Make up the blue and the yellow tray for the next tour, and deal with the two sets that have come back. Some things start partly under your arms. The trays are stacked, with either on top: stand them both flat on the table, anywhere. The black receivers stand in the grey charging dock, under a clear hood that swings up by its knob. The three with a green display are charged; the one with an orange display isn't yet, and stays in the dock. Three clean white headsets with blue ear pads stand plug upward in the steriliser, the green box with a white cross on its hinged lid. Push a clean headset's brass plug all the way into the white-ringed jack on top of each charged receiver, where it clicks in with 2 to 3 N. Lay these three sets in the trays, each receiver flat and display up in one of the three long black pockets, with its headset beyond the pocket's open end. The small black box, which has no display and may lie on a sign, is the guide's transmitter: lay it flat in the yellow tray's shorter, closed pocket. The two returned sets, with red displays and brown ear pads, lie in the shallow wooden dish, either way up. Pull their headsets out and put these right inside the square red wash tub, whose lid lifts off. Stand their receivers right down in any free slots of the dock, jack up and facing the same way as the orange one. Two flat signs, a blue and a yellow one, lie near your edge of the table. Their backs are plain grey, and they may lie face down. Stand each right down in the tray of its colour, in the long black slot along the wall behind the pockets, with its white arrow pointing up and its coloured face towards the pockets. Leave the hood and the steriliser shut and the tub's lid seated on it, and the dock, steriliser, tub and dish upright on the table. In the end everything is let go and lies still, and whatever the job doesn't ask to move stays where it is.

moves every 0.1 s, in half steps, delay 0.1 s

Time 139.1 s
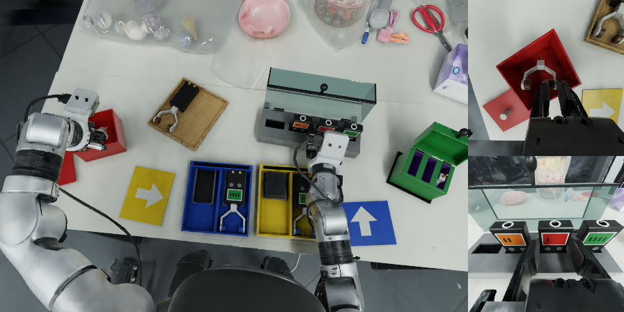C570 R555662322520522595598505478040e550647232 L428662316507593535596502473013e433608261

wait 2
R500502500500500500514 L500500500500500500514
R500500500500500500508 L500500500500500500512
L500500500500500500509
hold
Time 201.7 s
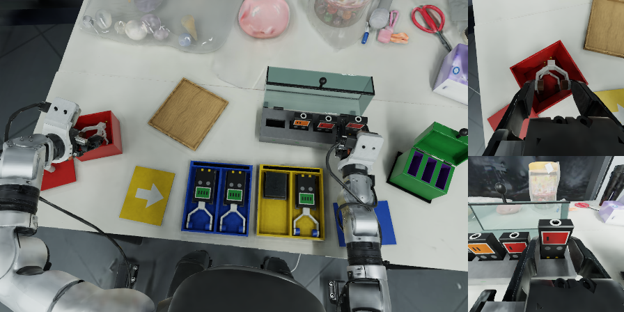C570 R569657322517513598598505482040e560644231 L423660318518580557594503466054e427612249

R496542490484500501490
R496542490484500501490
R498542490484500501490
R498542490484500501490
R498542490484500501490
R498542490484500501490
R498542490484500501490
R498542490484500501490
R498542490484500501490
R500500500500500500490
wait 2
R500506498
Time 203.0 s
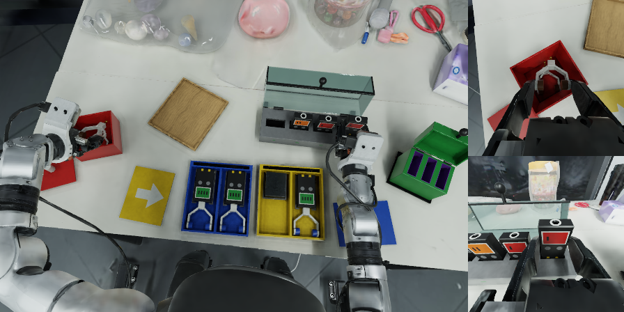C570 R569657322517514598598505482040e560644231 L423660318518580557594503466054e427612249

R500506498
R500506498
R500506500
R500504500
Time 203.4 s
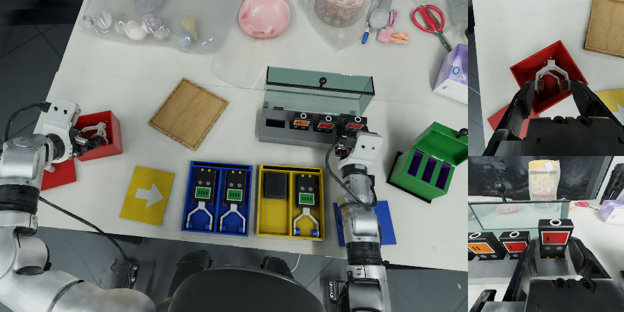C570 R569657322517514598598504482040e560644231 L423660318518580557594503466054e427612249

R502504500
R500504500
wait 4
R500488500
R500474500498500500490
R498464502490496502490
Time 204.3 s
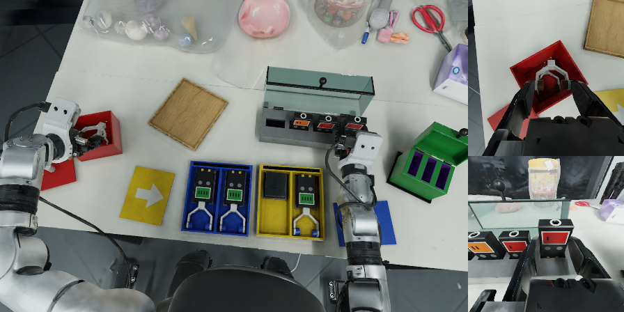C570 R569658322517516597598504482040e560644232 L423660318518580557594503466054e427612249

R499454506486492502490
R499470508490494502490
R499486506
R501500504
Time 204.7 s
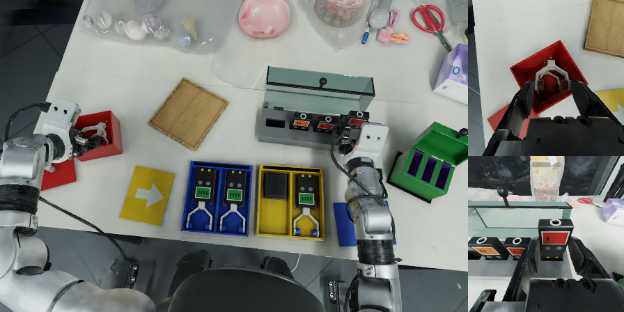C570 R569654322514525596599502485040e563641233 L423660318518580557594503466054e427612249

R501502504
R499496504506498501490
R501492504506498499490
R501488504
